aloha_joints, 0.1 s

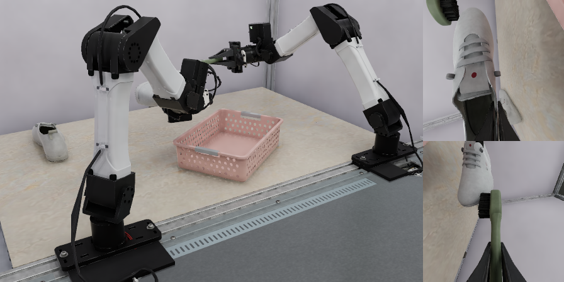R joints 12 127 90 30 -70 -89, 501 -135 216, 14 99 -5, 15 3 99, 14. L joints -57 100 51 23 -48 72, 346 101 158, 95 -9 -30, -29 6 -95, 6. Camera -721 591 555, 79 -46 -40, -51 -86 0
[-0.992, 1.746, 0.889, 0.403, -0.839, 1.257, 0.06, 0.204, 2.222, 1.578, 0.516, -1.230, -1.562, 0.15]

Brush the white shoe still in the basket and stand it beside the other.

[-0.991, 1.742, 0.891, 0.391, -0.821, 1.264, 0.00, 0.257, 2.097, 1.694, 0.230, -1.135, -1.624, 0.00]
